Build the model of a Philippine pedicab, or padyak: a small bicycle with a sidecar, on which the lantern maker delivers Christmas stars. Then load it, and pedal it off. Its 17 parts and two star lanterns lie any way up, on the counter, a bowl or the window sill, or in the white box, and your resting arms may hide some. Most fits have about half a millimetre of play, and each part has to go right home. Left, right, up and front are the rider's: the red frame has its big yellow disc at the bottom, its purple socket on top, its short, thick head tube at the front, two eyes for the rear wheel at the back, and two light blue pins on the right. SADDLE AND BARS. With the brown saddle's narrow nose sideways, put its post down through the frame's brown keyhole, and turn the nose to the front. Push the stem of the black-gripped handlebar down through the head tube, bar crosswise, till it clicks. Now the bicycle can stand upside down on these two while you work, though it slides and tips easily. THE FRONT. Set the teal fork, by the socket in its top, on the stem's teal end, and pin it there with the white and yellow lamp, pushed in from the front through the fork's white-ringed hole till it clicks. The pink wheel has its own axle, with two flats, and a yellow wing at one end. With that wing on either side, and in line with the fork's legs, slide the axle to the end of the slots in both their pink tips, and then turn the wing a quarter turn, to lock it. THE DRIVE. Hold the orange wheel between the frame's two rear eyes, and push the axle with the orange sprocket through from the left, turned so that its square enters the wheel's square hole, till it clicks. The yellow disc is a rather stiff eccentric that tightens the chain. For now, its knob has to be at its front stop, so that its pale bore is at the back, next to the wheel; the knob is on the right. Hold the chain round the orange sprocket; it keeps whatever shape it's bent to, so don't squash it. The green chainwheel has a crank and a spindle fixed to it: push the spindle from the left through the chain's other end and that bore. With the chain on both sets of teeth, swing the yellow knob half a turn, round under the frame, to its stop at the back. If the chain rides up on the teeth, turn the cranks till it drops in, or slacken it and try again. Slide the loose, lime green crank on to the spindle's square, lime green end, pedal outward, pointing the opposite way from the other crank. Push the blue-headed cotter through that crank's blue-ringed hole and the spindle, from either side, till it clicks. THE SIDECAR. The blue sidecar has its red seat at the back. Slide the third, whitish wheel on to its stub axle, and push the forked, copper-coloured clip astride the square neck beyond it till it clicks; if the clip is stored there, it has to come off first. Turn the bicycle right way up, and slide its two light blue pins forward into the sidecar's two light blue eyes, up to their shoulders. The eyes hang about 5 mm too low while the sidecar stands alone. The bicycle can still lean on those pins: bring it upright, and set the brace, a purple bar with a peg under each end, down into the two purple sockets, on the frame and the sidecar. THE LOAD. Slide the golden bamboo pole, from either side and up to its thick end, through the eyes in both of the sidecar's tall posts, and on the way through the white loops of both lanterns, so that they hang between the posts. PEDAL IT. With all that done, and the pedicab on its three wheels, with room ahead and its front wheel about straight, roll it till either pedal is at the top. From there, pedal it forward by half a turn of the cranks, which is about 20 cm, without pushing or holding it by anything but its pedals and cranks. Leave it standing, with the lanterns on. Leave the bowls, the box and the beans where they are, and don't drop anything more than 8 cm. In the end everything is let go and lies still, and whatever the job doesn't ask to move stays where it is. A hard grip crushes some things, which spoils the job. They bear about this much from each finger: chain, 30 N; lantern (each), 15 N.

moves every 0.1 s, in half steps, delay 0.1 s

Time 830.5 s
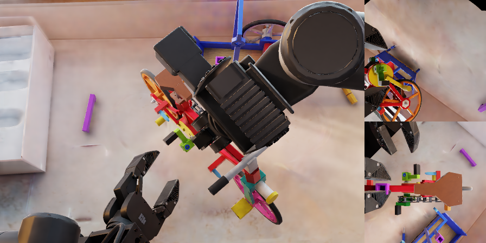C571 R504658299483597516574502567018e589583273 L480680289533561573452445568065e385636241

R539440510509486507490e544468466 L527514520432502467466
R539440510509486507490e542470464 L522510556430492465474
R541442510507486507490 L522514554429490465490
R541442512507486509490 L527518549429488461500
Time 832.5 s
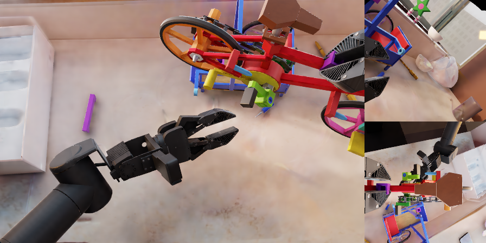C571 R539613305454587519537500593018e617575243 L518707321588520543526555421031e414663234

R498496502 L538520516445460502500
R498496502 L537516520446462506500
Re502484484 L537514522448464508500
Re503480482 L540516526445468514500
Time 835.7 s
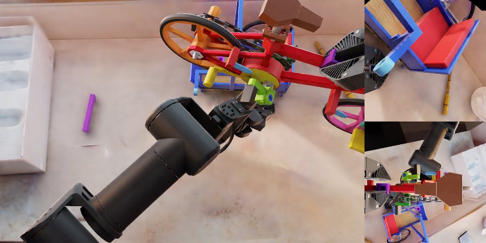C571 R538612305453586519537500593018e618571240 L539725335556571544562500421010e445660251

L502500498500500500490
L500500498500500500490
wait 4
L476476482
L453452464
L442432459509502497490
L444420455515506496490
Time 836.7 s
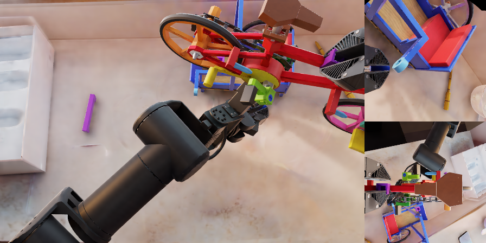C571 R538612305453586519537500593018e618571240 L533719330556570544562501421010e438662248

L441406449529512494490e383498458
L441390447542516490490e364486449
L445392435546520489490
L452392432550520487490
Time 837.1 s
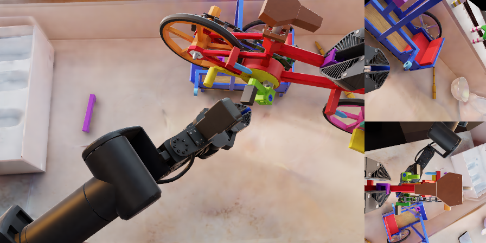C571 R538612305453586519537500593018e618571240 L521698321563555555555518418010e414661238

L459392427555518486490
L465394422557516484490
L480396420560514481490
L488398421564510477490
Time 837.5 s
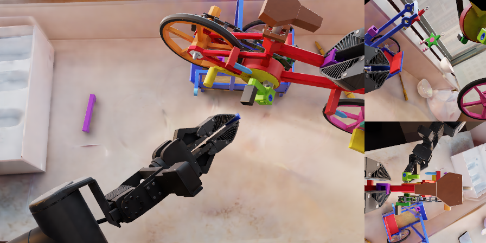C571 R538612305453586519537500593018e618571240 L513672308575519564550547427010e393652225

L505404426564502475490e494502457
L518412436564496475490e525530469
L536412449564486475490
L544414462564478477490
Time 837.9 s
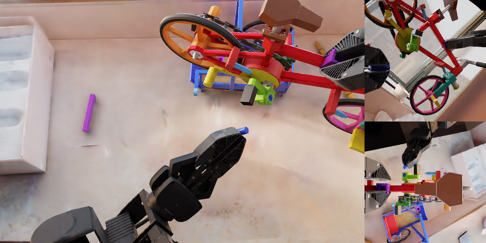C571 R538612305453586519537500593018e618571240 L515649295573472562561568459010e393653217

L556410476561474483490
L562408493561468487490
L559408511558468491490
L557416525553468496490
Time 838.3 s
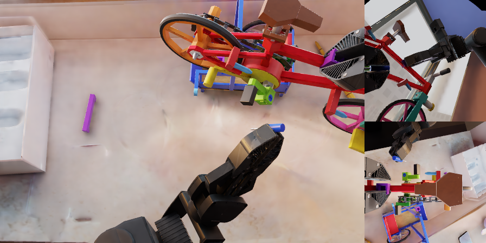C571 R538612305453586519537500593018e618571240 L527627291554433552572568513010e413665220

L534456531531482499490
L516496529508496499490
L506514527
L504510527
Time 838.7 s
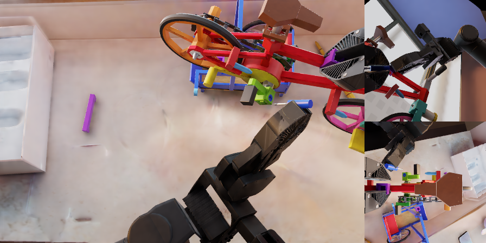C571 R538612305453586519537500593018e618571240 L532622296549426546571565528010e423668226

L503506519
L501502508
hold
hold
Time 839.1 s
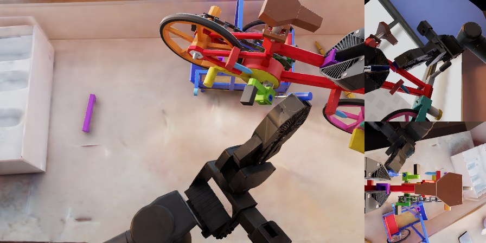C571 R538612305453586519537500593018e618571240 L532623299549426546571565528010e425668228

L500502502499500496490
L497506504498502490490
L500506502497502493490
hold
hold
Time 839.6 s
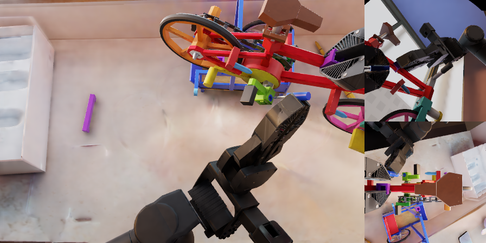C571 R538612305453586519537500593018e618571240 L532624299546425547574562527010e426668228

hold
L496502501
L493506503
L491508503
L491510505
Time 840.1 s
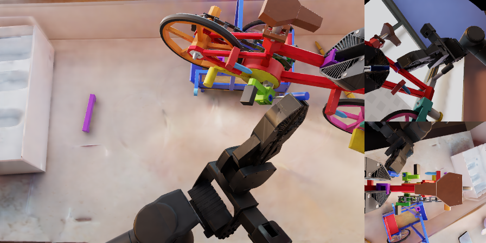C571 R538612305453586519537500593018e618571240 L531624299546425547574562526010e426668228

L489512504
L489512504
L491512507
L491512505
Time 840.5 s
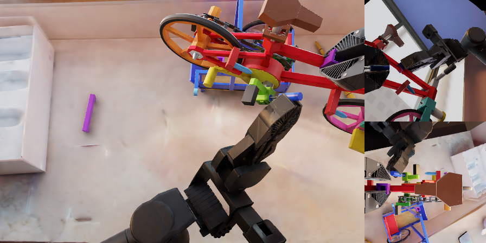C571 R538612305453586519537500593018e618571240 L529625300546424547574562526010e424668228

L489514504
L489514506
L491514507
L489514506
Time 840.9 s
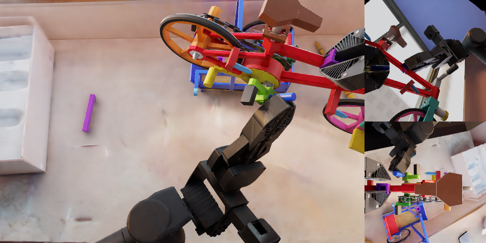C571 R538612305453586519537500593018e618571240 L528627300546424547574561526010e423668228

L491512507
L495508503
L497506504
L497506504e495496509
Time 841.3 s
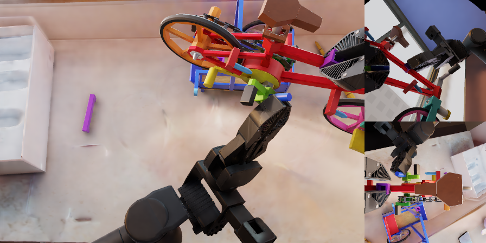C571 R538612305453586519537500593018e618571240 L527628301546424547574562526010e422667228

L497506504
L497506504
L497504504
L498504502
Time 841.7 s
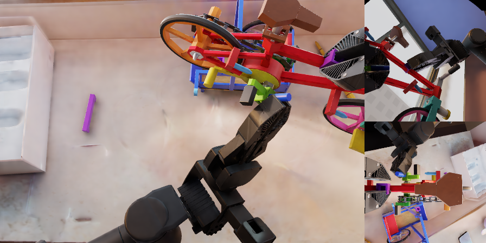C571 R538612305453586519537500593018e618571240 L526628301546424546574562526010e422667229

L498504502
L498504502500498500514
L498504502500498500512
L500504502500500500509
L503496496
L502496498
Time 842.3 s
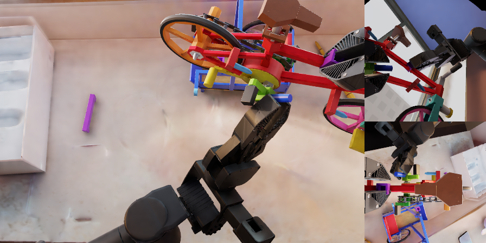C571 R538612305453586519537500593018e618571240 L526629301546425547574562527021e422667229

hold
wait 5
L486522486
L472544471
L469562465
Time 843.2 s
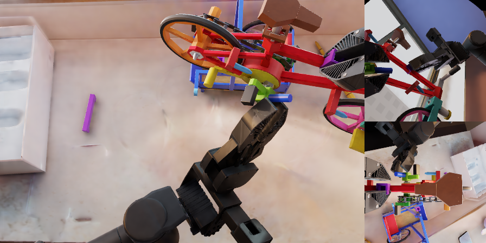C571 R538612305453586519537500593018e618571240 L523633298545424546575561527021e420667228

L469562465
L465564501519498521517
Re502486488 L464566537541498539517
Re500484486 L459558573555496549512
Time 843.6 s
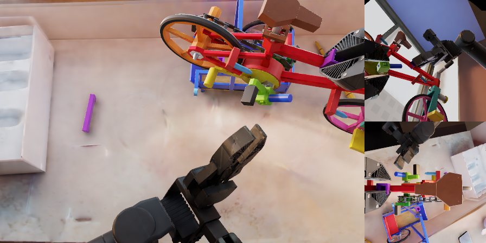C571 R538612305453586519537500593018e618571240 L516646297555425536566566536033e414663231

L461552583561498554505
R504506499500488500490 L458550589563496554500
R509510497500476498490 L460552589561496554500
R510524487497462495490 L462554587561498554500
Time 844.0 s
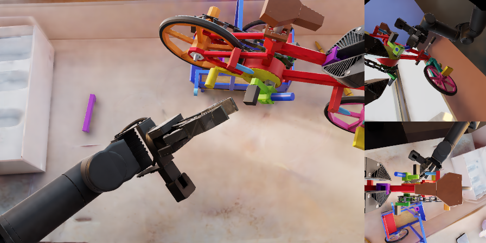C571 R539612306452586517531499595018e618571238 L510656310579439509543565563037e410655246

R513532484497450493490 L460552589563498554500
R513538482495446493490 L462548589561496552500
R513538482495446491490 L462548587561496552500
R511538481497446491490 L463550585561498552500
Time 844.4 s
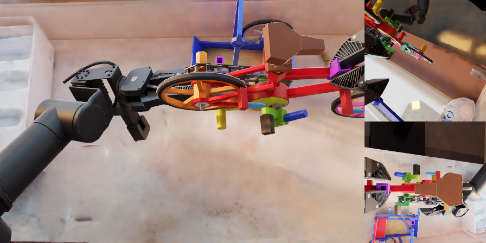C571 R541616304453588500495498600018e620574238 L502668327596476490520542588037e413645262

R507538481498446490490 L462550587561498552500
R503540478498446490490e487490520 L475550581557498549500
R501540478500446490490e485488522 L485548575554498547500
R503538478502448488490 L524534540530498527500
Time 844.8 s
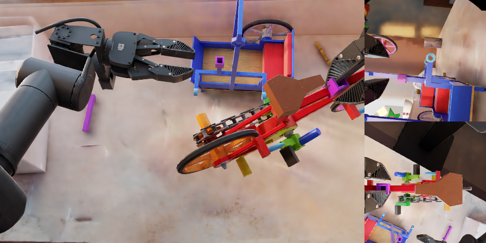C571 R541622300463592484456498590018e618575242 L496679343598518489510506599037e422636272

R499538478504446488490 L555520510507500507500
R498542473504446488490 L544514493
R498542475506446489490 L515504496
R496544475508446489490e476480525 L496504501
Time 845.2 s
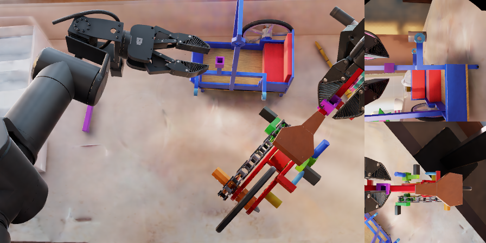C571 R541629297478595478424497565018e615575248 L503683346596526490510499599037e430635275

R492544474508446489490e474476522
R494540475510446489490 Le492500499
R491540476509446493490 Le490500498
R490546474509446495490 Le490498498
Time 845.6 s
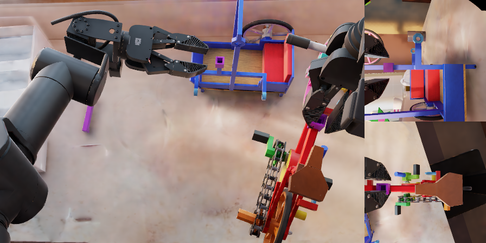C571 R538638293494598482403498525018e610573254 L502684346596526491510499599037e430635275

R488546474511444496490e477484521 Le490498498
R488544472511444496490e475482518 Le490498498
R494544473509446495490 Le490498498
R492546474506446499490 Le490498498
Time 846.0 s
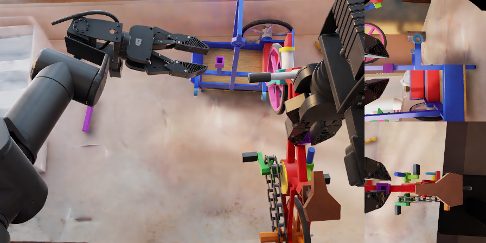C571 R534646290500600491401499489018e606573258 L503684346596526491510499599037e430635275

R488548474504446499490 Le490498498
R488548476504446499490 Le490498498
R489550476502444500490 Le490498498
R491550478498444498490 Le490498498
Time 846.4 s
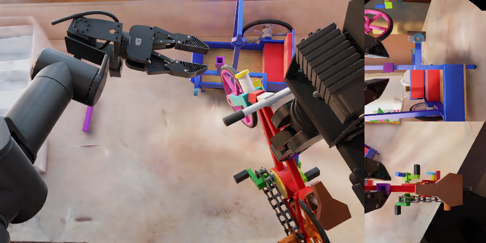C571 R530655288500600498413500451018e600577264 L503683346596526491510499599037e430635275

R491550478497446495490e456516538 Le490498498
R491552480493446493490e447518540 Le490498498
R495550483493444491490 Le490498498
R496554487492444487490 Le490498498
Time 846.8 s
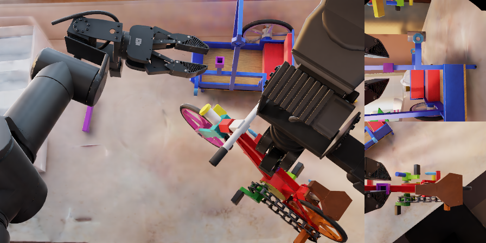C571 R527666285502600499440500420018e591583272 L503683346596526491510499599037e430635275

R494554485490446484490 Le490498498
R498552488491448480490 Le490498498
R502550490491448478490e411468525 Le490498498
R509538497495454477490 Le490498498
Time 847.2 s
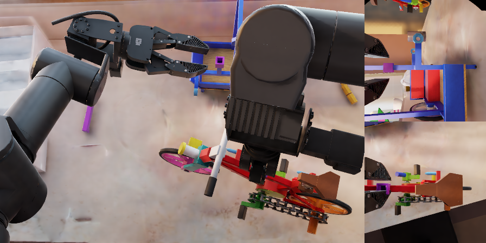C571 R522677284510599496473499404018e576590280 L503683346596526491510499599037e430634275

R519532505500458476490e426454511 Le490498498
R526522502501470478490 Le490498498
R530514503501480480490 Le490498498
R532508501500490484490 Le490498498
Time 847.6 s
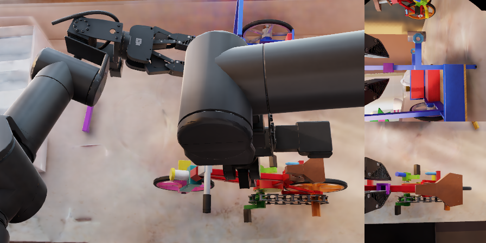C571 R520683285519598499498499400018e564586282 L503683346596526491510499599037e430634275

R533502497500496488490 Le490500498
R536498503502500490490 Le490500498
R536496505502500490490 Le490500498
R534496503502500490490 Le490500498
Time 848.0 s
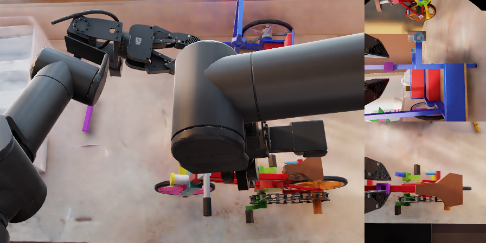C571 R520684284521598499501499400018e562586283 L503683347596526491510498599037e430634275

R534496503502500490490 Le490500498
R524498504501500492490 Le490500498
R514498504 Le490498498
R508500501 Le490498498
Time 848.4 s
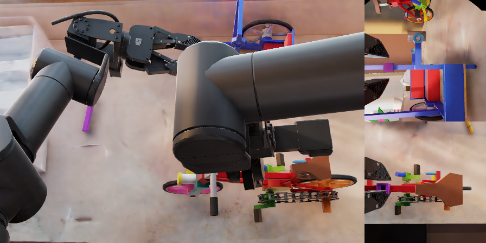C571 R523684285524597500501500400018e562585282 L503683346596526491510499600037e430634275

R504500501 Le490498498
Le490498498
Le490498498
Le490498498
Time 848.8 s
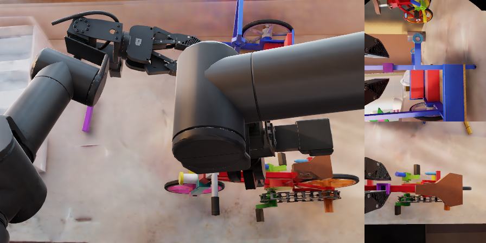C571 R524684285525597500501500400018e562585282 L503684346596526491510499599037e430634275

Le490498498
Le490500498
Le490500498
Le490500498
Le490500498
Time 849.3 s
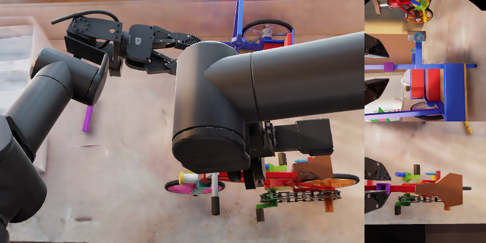C571 R524684285525597500501500400018e562585282 L503683347596526491510498599037e430634275

Le490500498
Le490500498
Le490498498
Le490498498
Le490498498
Le490498498
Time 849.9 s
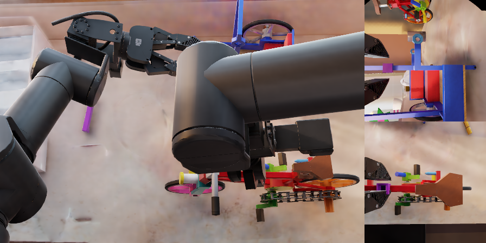C571 R524684285525597500501500400018e562585282 L503684346596526491510499599037e430634275

Le490498498
Le490498498
Le490498498
Le490498498
Le490500498
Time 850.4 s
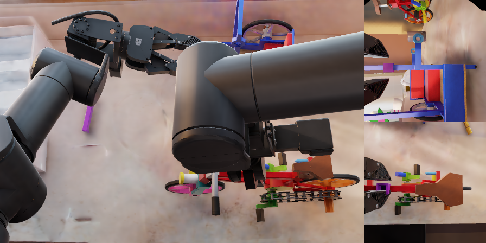C571 R524684285525597500501500400018e562585282 L503683346596526491510499599037e430634275

L512502498e498502498
L525506498e506504499
L527508494
L517504496
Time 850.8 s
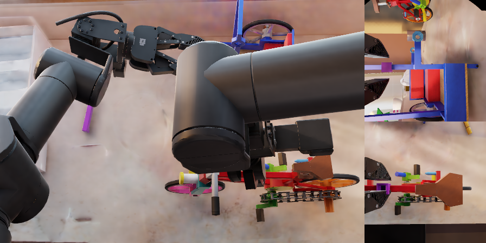C571 R524684285525597500501500400018e562585282 L505684346596526491510498600037e431635275

L512504498
L517506496
L517506496
L515508496
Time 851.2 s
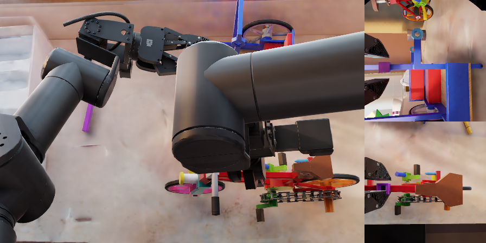C571 R524684285525597500501500400018e562585282 L508684346596526491510498600037e433635275

L517508496
L515506496
L509504497500500500462
L502504498500500500462
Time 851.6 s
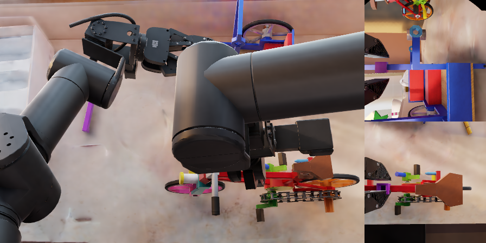C571 R524684285525597500501500400018e562585282 L511685346596526491509498600027e435635275

L503504496500500500473
L500504498500500500483
L500504498500500500482
L500504498500500500482
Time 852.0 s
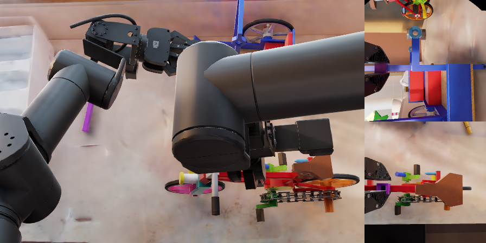C571 R524684285525597500501500400018e562585282 L511685346596526491510498600018e435636275

hold
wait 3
L499488496
L499474494
L499460480
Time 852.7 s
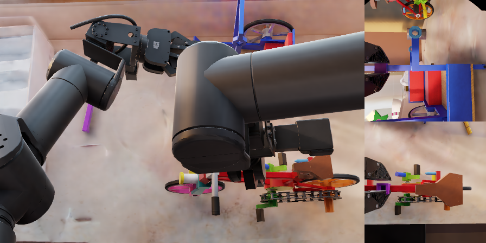C571 R524684285525597500501500400018e562585282 L511685345596526492509499600018e430635274

L507450469502500498490
L512454449502498498490
L514466433502496498490
L511476443
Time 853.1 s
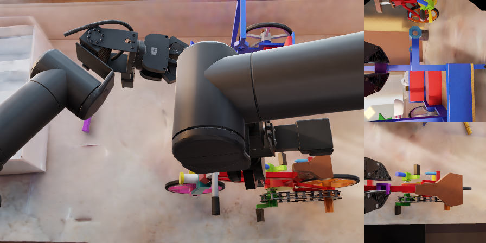C571 R524684285525597500501500400018e562585282 L511679338596527495505499600018e413632271

L513490443501498496490
L515500440501494496490
L511504441498496498490
L515496442
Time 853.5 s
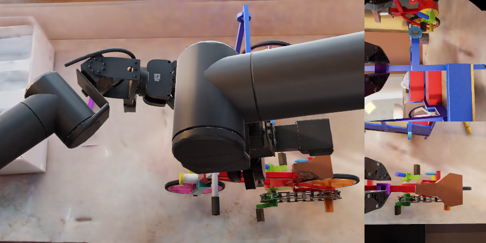C571 R524684285525597500501500400018e562585282 L513681326596527498502500600018e402632264

L514490446501498496490
L514490448
L511492465501498496490
L510488473
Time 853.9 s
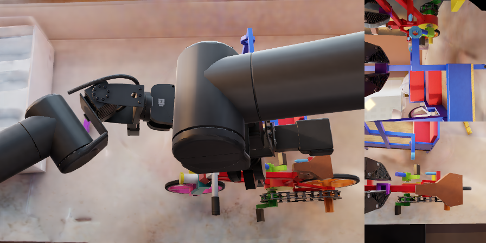C571 R524684285525597500501500400018e562585282 L515682316596527500499501600018e396632260

L510486475
L510486477
L508486485
L508486489
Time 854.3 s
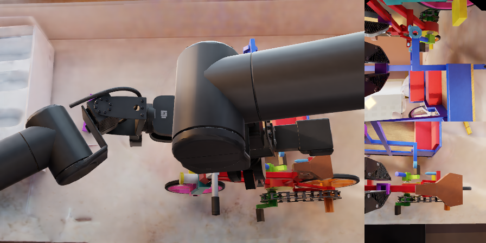C571 R524684285525597500501500400018e562585282 L516682311596527501499501600018e394632258

L508486489
L508486487
L506486487
L506486487
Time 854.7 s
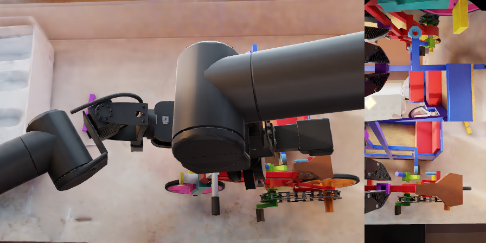C571 R524684285525597500501500400018e562585282 L516682308596527501499501600018e394632257

L507486493
L506486499
L506486503
L504486503
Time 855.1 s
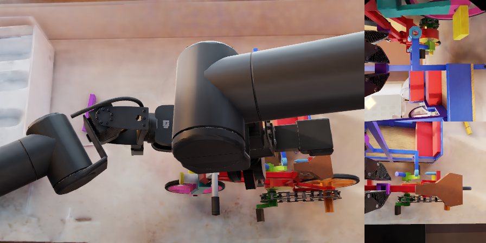C571 R524684285525597500501500400018e562585282 L516682306596527501499502600018e393632256

L504486503
L504486503
L504490503
L502492502
L502496500
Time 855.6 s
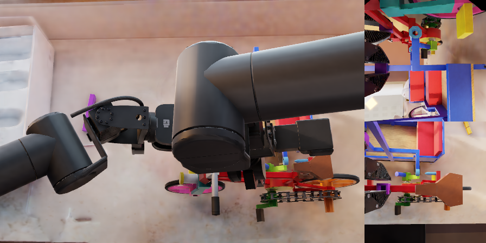C571 R524684285525597500501500400018e562585282 L517681306597526501499501600018e393632256

hold
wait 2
L506498499
L510496498
L515496494500502498490
